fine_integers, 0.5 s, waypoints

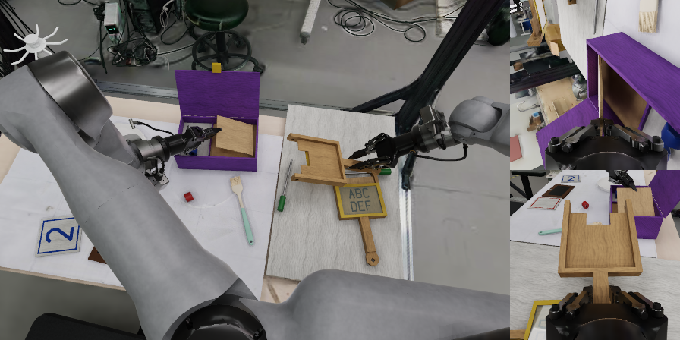R 466 -10 95, -15 77 -62, 98 19 0, 22. L 516 351 102, 68 -63 -38, -7 45 -89, 4. Camera 6 173 872, 46 7 -88, 15 -99 0
46592,-985,9489,-14916,-18087,-7232,2188,51576,35148,10160,-5848,21338,-12627,375

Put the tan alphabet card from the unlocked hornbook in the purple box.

46562,-990,9480,-14895,-18077,-7224,20,51804,34980,9360,-5720,21350,-12796,0
